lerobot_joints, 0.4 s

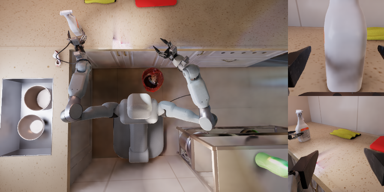R joints -41 -42 39 112 138 -15 -24, 444 -131 996, 70 71 -8, 71 -70 0, 71. L joints 57 53 -17 -112 -138 -21 -18, 605 458 877, 98 22 -1, 22 -98 -1, 94. Camera 20 8 1942, 8 -4 -100, -3 -100 4
{"right_j1.pos": -40.6, "right_j2.pos": -41.6, "right_j3.pos": 39.2, "right_j4.pos": 112.3, "right_j5.pos": 137.6, "right_j6.pos": -15.3, "right_j7.pos": -24.4, "right_grip.pos": 70, "left_j1.pos": 57.5, "left_j2.pos": 52.5, "left_j3.pos": -16.7, "left_j4.pos": -112.4, "left_j5.pos": -138.1, "left_j6.pos": -20.7, "left_j7.pos": -18.0, "left_grip.pos": 93}

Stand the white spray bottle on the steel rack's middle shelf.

{"right_j1.pos": -40.6, "right_j2.pos": -41.6, "right_j3.pos": 39.2, "right_j4.pos": 112.3, "right_j5.pos": 137.6, "right_j6.pos": -15.3, "right_j7.pos": -24.4, "right_grip.pos": 69, "left_j1.pos": 65.3, "left_j2.pos": 51.6, "left_j3.pos": -21.1, "left_j4.pos": -105.0, "left_j5.pos": -138.8, "left_j6.pos": -20.3, "left_j7.pos": -16.6, "left_grip.pos": 89}
